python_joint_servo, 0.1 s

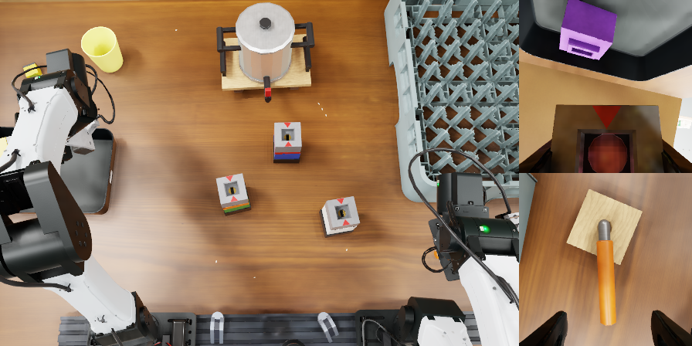R joints -6 55 35 -64 24 72, 138 -330 103, 6 -41 -91, -98 -18 1, 55. L joints 14 111 81 -57 -53 82, 325 463 137, -16 77 -61, -94 -31 -15, 52. Camera 33 24 898, 30 0 -95, -1 -100 -1
right.servo_j([-0.098, 0.953, 0.619, -1.115, 0.415, 1.257])
right.gripper.move(0.055)
left.servo_j([0.252, 1.946, 1.413, -1.003, -0.921, 1.431])
left.gripper.move(0.052)

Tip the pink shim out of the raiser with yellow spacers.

left.servo_j([0.197, 2.123, 1.419, -1.135, -1.311, 1.159])
left.gripper.move(0.042)
